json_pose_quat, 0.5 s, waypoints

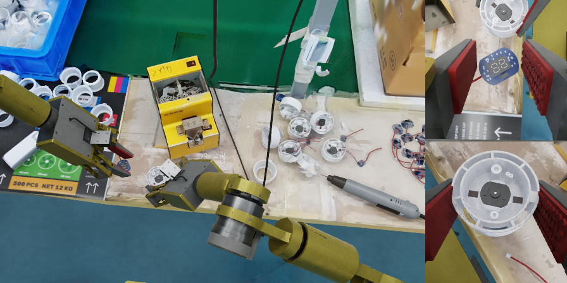R 400 106 69, 31 52 -79, 84 -54 -3, 51. L 403 176 135, 3 -47 -88, -100 -7 0, 34. Camera 68 -45 947, 45 5 -89, 11 -99 0
{"right": {"position": [0.400, 0.106, 0.069], "rotation": [0.165, -0.833, -0.452, -0.275], "gripper": 0.051}, "left": {"position": [0.403, 0.176, 0.135], "rotation": [0.163, 0.708, -0.664, 0.178], "gripper": 0.034}}

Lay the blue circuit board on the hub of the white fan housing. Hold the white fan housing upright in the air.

{"right": {"position": [0.395, 0.128, 0.069], "rotation": [0.165, -0.824, -0.456, -0.292], "gripper": 0.046}, "left": {"rotation": [0.164, 0.708, -0.664, 0.178], "gripper": 0.028}}
